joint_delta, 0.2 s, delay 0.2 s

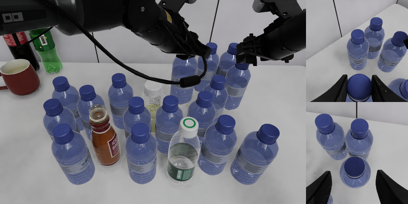R joints 9 99 -69 1 24 -3, 456 -241 181, 65 12 -75, 16 -99 -1, 52. L joints -43 121 -106 0 27 1, 456 -89 200, 58 -52 -63, -67 -74 0, 29. Camera 34 -16 440, 72 0 -70, 1 -100 1

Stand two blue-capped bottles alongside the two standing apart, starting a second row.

R509365615489521507501 L495572371506547497481
